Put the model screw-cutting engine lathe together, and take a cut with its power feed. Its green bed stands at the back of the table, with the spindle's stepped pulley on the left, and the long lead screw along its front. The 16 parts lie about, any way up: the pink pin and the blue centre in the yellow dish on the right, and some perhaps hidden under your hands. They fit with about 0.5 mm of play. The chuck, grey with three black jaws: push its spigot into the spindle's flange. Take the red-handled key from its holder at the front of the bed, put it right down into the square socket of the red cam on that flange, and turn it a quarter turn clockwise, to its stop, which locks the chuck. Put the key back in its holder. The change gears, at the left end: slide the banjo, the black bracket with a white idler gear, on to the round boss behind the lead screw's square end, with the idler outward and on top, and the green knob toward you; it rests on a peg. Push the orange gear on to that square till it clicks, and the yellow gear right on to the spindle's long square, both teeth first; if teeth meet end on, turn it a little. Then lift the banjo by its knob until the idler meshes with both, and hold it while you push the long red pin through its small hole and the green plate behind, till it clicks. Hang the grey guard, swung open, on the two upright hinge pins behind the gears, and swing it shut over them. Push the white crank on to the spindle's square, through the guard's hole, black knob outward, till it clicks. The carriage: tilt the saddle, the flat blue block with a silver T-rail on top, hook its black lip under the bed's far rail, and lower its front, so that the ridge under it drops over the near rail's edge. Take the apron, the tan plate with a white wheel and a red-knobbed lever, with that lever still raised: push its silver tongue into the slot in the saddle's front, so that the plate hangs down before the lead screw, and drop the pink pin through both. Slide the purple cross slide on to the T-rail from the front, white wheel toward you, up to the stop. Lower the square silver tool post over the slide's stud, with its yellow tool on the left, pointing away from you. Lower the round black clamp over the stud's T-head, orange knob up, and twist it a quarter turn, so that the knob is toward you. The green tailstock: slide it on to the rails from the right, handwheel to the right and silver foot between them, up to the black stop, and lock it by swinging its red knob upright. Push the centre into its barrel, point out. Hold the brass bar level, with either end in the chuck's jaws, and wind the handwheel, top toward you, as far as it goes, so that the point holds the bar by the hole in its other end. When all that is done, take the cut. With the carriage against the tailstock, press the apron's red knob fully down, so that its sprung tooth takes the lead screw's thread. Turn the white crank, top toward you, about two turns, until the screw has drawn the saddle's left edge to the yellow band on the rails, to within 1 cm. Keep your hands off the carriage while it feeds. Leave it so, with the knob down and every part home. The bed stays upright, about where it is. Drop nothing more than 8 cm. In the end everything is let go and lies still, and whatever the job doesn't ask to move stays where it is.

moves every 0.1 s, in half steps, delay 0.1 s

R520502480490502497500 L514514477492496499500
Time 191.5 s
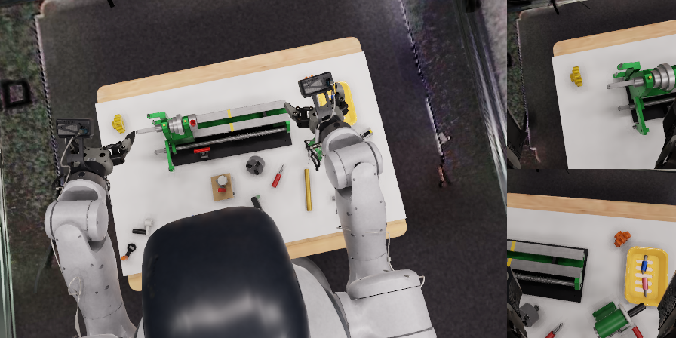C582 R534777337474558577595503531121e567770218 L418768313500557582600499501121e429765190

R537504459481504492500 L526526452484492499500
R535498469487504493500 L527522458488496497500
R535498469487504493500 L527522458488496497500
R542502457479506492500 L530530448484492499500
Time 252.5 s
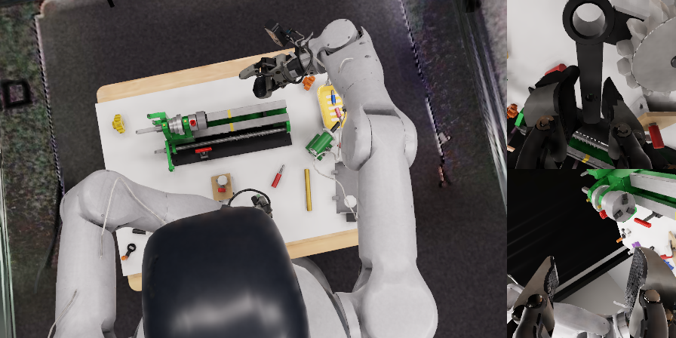C582 R495784344413546482549584477061e556709293 L506827272526592528413535465017e432715267

hold
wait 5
R499502484516498499463 L498480502490486495490
R497504468532496497463 L494460504481474492490
R495498457532496497476 L491450509479470490490
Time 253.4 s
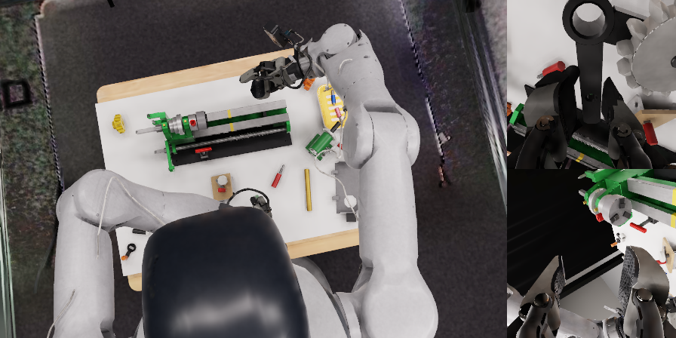C582 R495785343413547486549586485039e555705293 L505824272526593525416535458017e429714267

R493496457534494497494 L491450507477470490490
R497500464526494496500 L489454507477472490490
R498500472518496495500e494460496 L489456511479472490490
R498502478518498497500e498470496 L487460511479470490490
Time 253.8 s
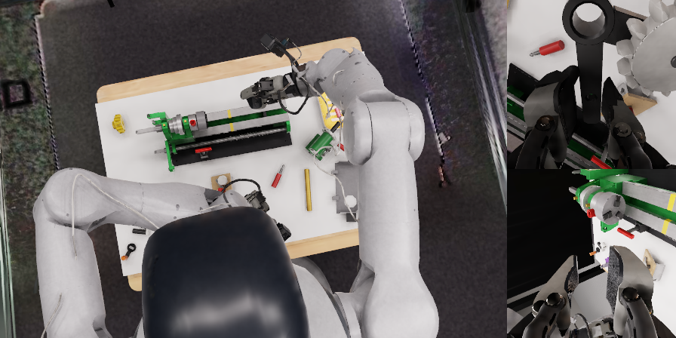C582 R494786335415552494552585507025e552690293 L503815273527595515430530435017e420710266

R496496480518498499500 L487460509477470490490
R498500478516498497500 L485462509477470490490
R498502478516496497500e488478495 L483462513479470490490
R498504476516496497500e496480496 L481466513479472490490
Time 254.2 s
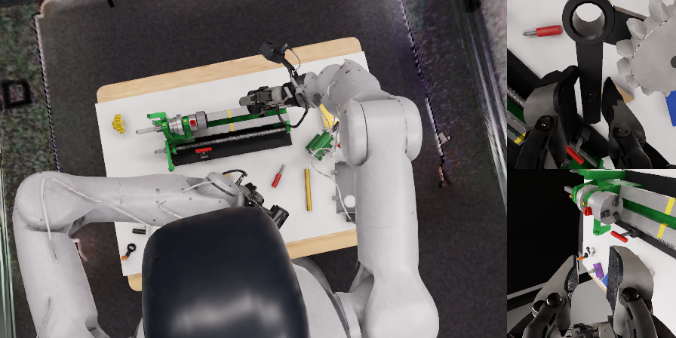C582 R494786332415553500552583519025e550685292 L499807275531595505448521417017e411708264

R495498482518498499500 L483468513479472490490e457504481
R496500480518498497500 L481470513477470490490e460506479
R498502478518498497500 L481474511477468490490
R496500478516498499500e506486496 L479476512479470492490
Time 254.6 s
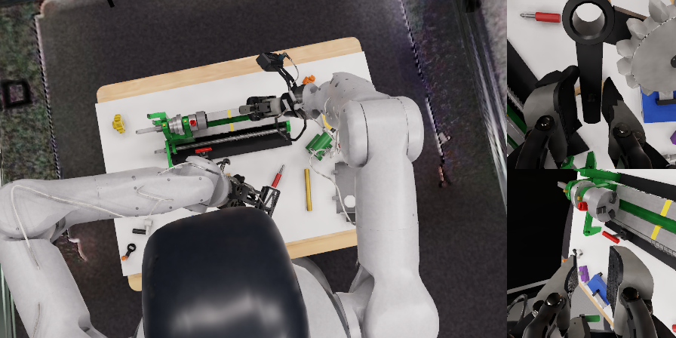C582 R494787328416554506554578531025e549681291 L496800277538593496468509406017e403707261

R494500477516498499500e504488496 L477476512477470492490
R496498480518498499500 L475478516477470490490
R496500478518498499500 L474480518479470490490
R496502478516496497500e522492500 L477480514479470492490
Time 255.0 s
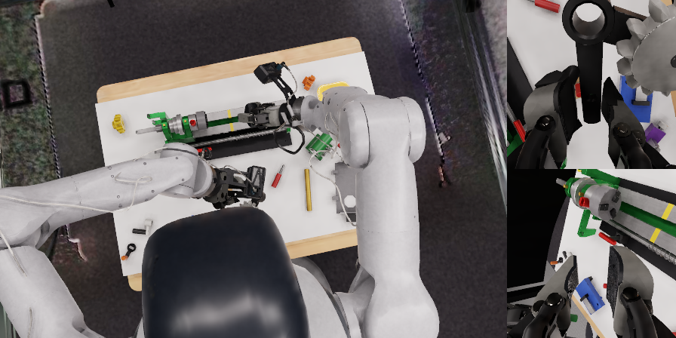C582 R492787324416553513553573543025e549678290 L491795279545589489489494401017e396706257

R498504478516496497500e544494502 L477482512477470492490
R495494486518500503500 L477484514477470492490
R497498482518500501500 L475486516479470492490
R496500478518498499500e526500500 L475488514479470492490e472512474
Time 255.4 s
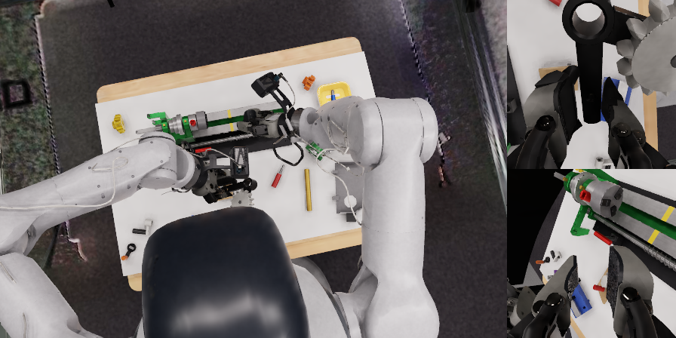C582 R492788320417553518553565554025e553678290 L486791281553583485510477403017e391706253

R496500476516498499500e530500500 L475488514477468492490e474514472
R495496482516500501500 L477490512477468490490
R496500480518498499500 L475490512477470490490
R496502478518498499500 L475492512477470492490
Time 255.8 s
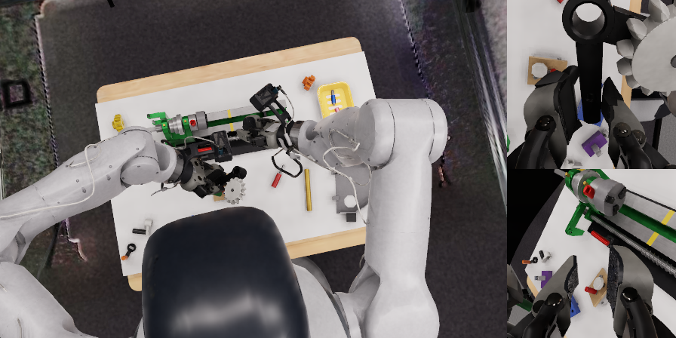C582 R492788317417551524553557563025e555678291 L482788283562577484528460413017e386708248

R494504473516498499500 L477494514477468492490
R494504473516496497500 L477496512477470492490
R494504473516496497500 L477498510477470492490
R494504475516498499500e502512504 L481500509482476495490
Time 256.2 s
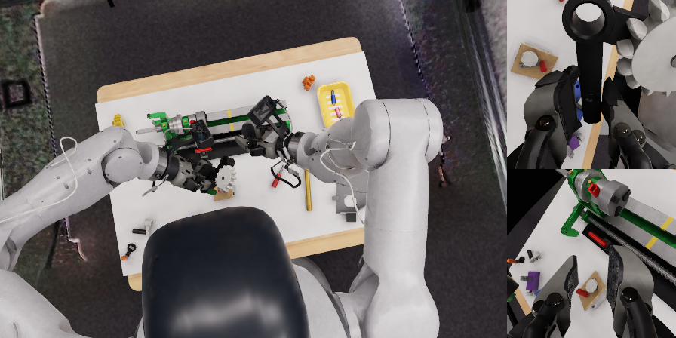C582 R491789313418548530553546571025e554679291 L477786286570570486542443429017e382708244

R496504474516496499500e504514504 L486504505486482495490
R495504467524496498500 L490502505488484495490
R495506461532496497500 L490504505488484497490
R490508449532494497500 L494502504492490497490
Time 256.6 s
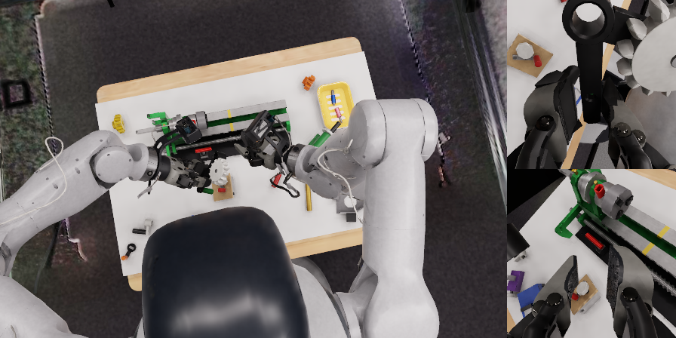C582 R491789309418543537552531579025e553682292 L475786287574566489549435442017e380709241

R492510449532494497500 L498502502
R490510449532494497500e507552509 L496502504494494498490
R490510451532494497500e521558508 L494502504490488497490
R494506455532496501500 L490506503488484497490
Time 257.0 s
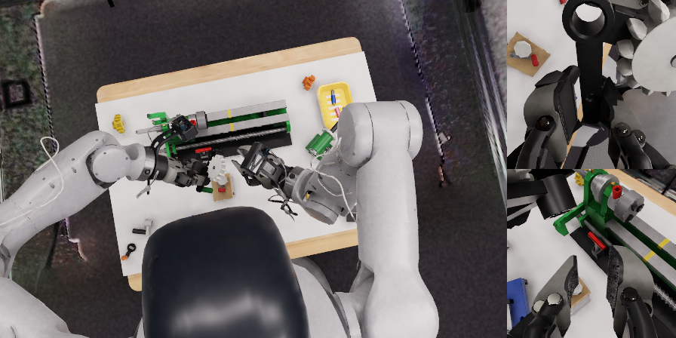C582 R489790300417535544549506587025e551691293 L474785287576564490551432447017e380710240

R496508455532496499500 L490504503488484495490
R496510454532496497500e532570499 L492504503488484495490
R494510455534496497500e545572496 L492506505488484495490
R499510464534500499500 L492506505488484495490
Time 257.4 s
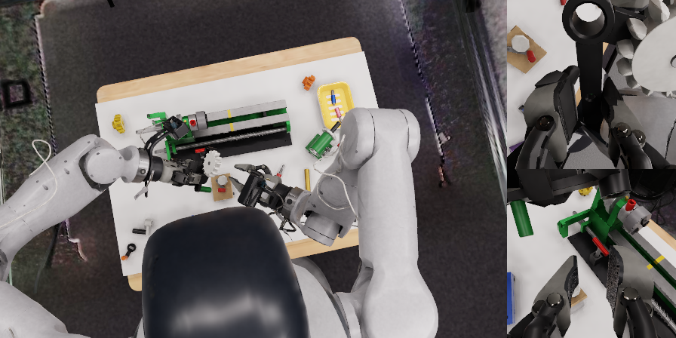C582 R487790292416524548545481587025e554703293 L472786288579561493553426459017e378710238

R497504464529492492500 L490506505488484497490
R492504469515490491500 L494504504492492499490
R499502490 L498504500
Le500510494
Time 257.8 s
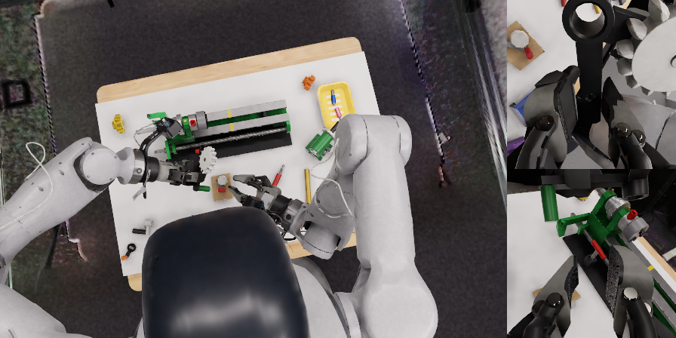C582 R487791287415519549541465584025e553709293 L471786289580559495555423468017e378711236

Le498510494
hold
hold
hold
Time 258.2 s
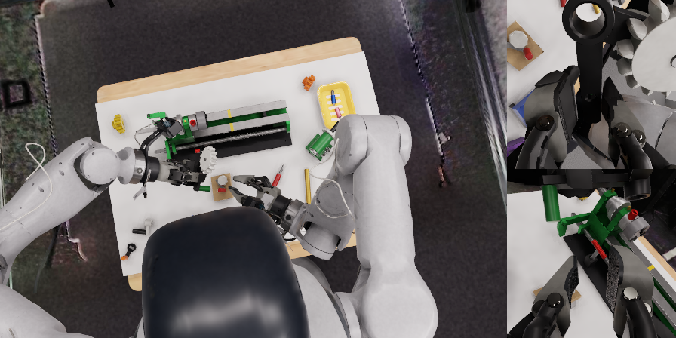C582 R487791287415519549541466584025e553709293 L471786289581559495555423468017e378712236

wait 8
R502500502e502498500
R509498511e510496501
R520496522504502498500e520490502
R535494539508504497500e532486503
R544492548510504497500e544480502
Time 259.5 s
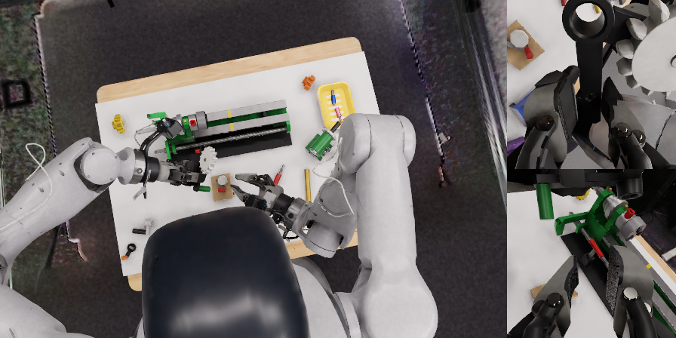C582 R489791289415519549541465584025e556708293 L471786289580559495555423468017e378712236

R557490559510506495500e554476500
R569488564512508495500e562472497
R579484567515510493500e571470492
R589484567513510491500e579466486
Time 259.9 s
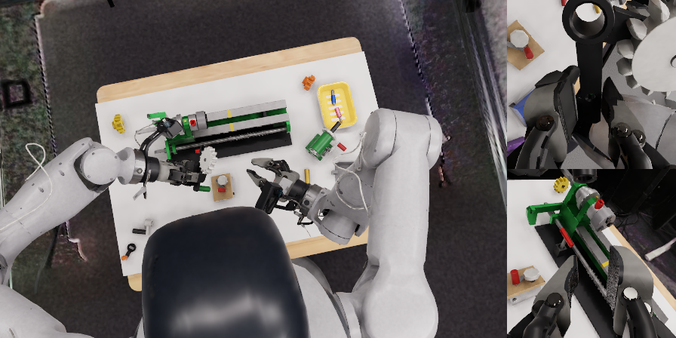C582 R500788298417517553542457580025e566704292 L471786289580559495555423468017e378712236

R599480566515510491500e586464479
R607480563515512491500e591466471
R614482555515512491500e595468462
R617480546515512491500e596470452
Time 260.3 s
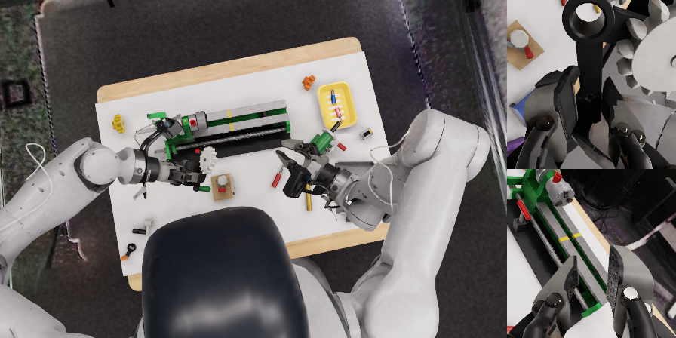C582 R518785309420517558543448574025e583697288 L471786289580559495555423468017e378712236

R622484536513514489500e597474442
R621488522511516489500e598480432
R618492509511516491500e595488421
R611500497509516491500e589498413
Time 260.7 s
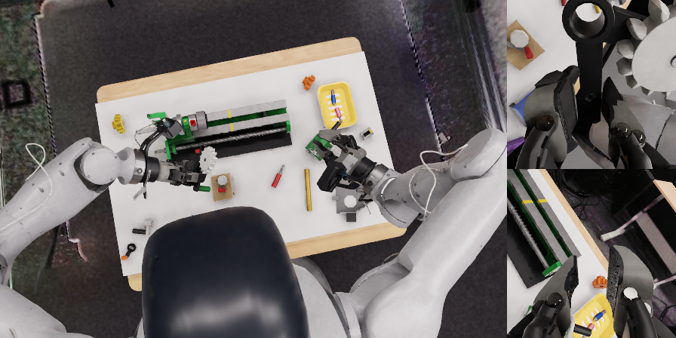C582 R541782313425518564543439566025e601693276 L471786289580559495555423468017e378712236

R602508484507516493500e584508404
R588514473506514495500e576520398
R573524462504514494500e567530393
R556532454504514496500e555542392
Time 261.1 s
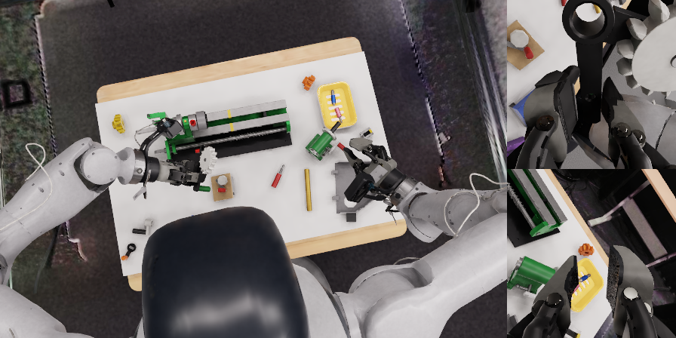C582 R558785308431519570543433561025e617695258 L471786289580559495555423468017e378712236

R534538449504512500500e543556393
R512546445502510502500e531566394
R491550443502510504500e518574397
R466548447504508506500e504582404
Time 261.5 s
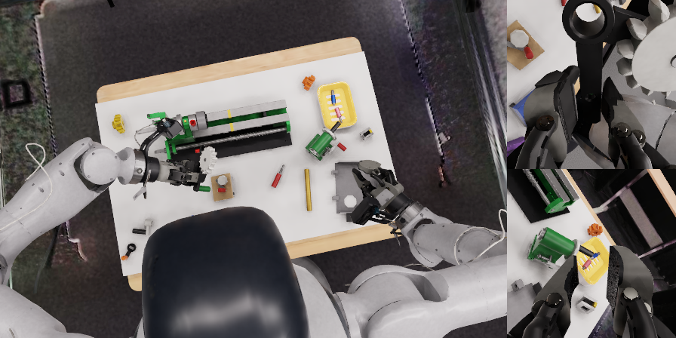C582 R563794296435519574545432557025e625706237 L471786289580559495555423468017e378712236

R446546449504504506500e491586411
R426544452503502508500e481588418
R409538459503502510500e470592429
R392530465505500510500e459592438
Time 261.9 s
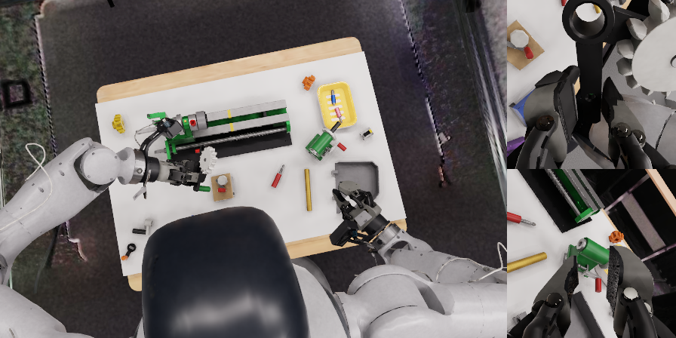C582 R550803285434515574548432556025e623722220 L471786289580559495555423468017e378712236

R382518472509498511500e450590448
R375508478509498513500e443586457
R373498484509496513500e440580467
R371488488511496511500e438574475
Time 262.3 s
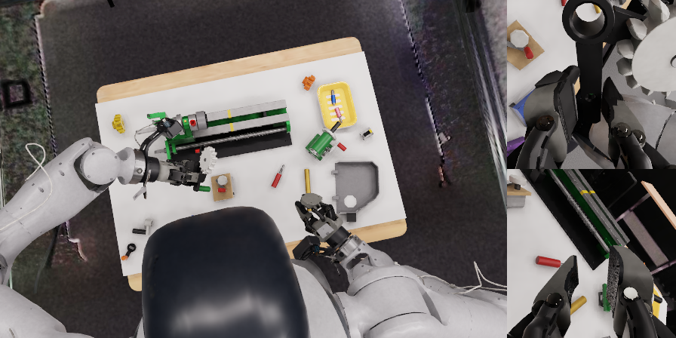C582 R526806278431506572550432553025e613739210 L471786289580559495555423468017e378712236

R376478492511496511500e435568481
R380470492511496513500e437560487
R390468497513496511500e439554491
R400466498513496509500e442546495
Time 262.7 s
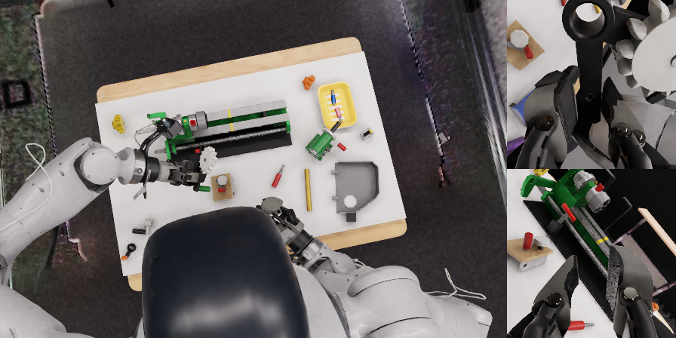C582 R502802275428495569552431550025e602751207 L471786289580559495555423468017e378712236

R412466499511496507500e448538498
R426468498507496507500e456530500
R442472501505498506500e464522501
R458478501506500504500e474516502
